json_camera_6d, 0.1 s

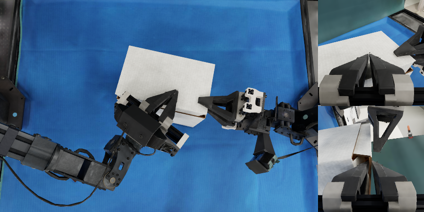R 98 -8 597, -97 -22 0, 7 -31 -95, 3. L 29 -22 578, 59 -70 40, 80 59 -13, 0. Camera 789, 2 -20 -98
{"right": {"position": [0.098, -0.008, 0.597], "rotation": [-0.212, 0.925, -0.314, 0.069, -0.307, -0.949], "gripper": 0.003}, "left": {"position": [0.029, -0.022, 0.578], "rotation": [0.143, -0.398, -0.906, 0.798, 0.588, -0.132], "gripper": 0.000}}

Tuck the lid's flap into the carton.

{"right": {"position": [0.098, -0.011, 0.598], "rotation": [-0.221, 0.921, -0.322, 0.066, -0.315, -0.947], "gripper": 0.018}, "left": {"position": [0.030, -0.008, 0.582], "rotation": [0.160, -0.381, -0.911, 0.780, 0.614, -0.120], "gripper": 0.000}}
